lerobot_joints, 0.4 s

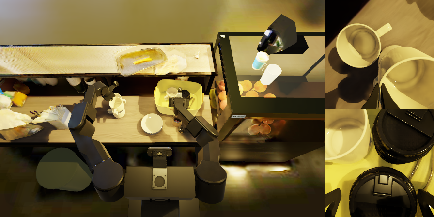R joints -50 10 58 -58 -49 -46 56, 616 -115 69, 48 -6 -88, -12 -99 0, 99. L joints 71 -36 -72 36 68 -44 -68, 596 361 158, 13 -13 -98, -68 -73 1, 3. Camera -122 -27 1280, 50 2 -87, 1 -100 -2
{"right_j1.pos": -50.3, "right_j2.pos": 9.6, "right_j3.pos": 58.1, "right_j4.pos": -58.0, "right_j5.pos": -48.8, "right_j6.pos": -45.6, "right_j7.pos": 56.2, "right_grip.pos": 99, "left_j1.pos": 71.3, "left_j2.pos": -36.3, "left_j3.pos": -72.0, "left_j4.pos": 36.3, "left_j5.pos": 68.3, "left_j6.pos": -43.9, "left_j7.pos": -68.2, "left_grip.pos": 3}

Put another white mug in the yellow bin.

{"right_j1.pos": -50.3, "right_j2.pos": 9.5, "right_j3.pos": 58.1, "right_j4.pos": -58.0, "right_j5.pos": -48.8, "right_j6.pos": -45.6, "right_j7.pos": 56.2, "right_grip.pos": 100, "left_j1.pos": 70.7, "left_j2.pos": -35.0, "left_j3.pos": -72.9, "left_j4.pos": 33.9, "left_j5.pos": 67.2, "left_j6.pos": -44.3, "left_j7.pos": -67.1, "left_grip.pos": 0}
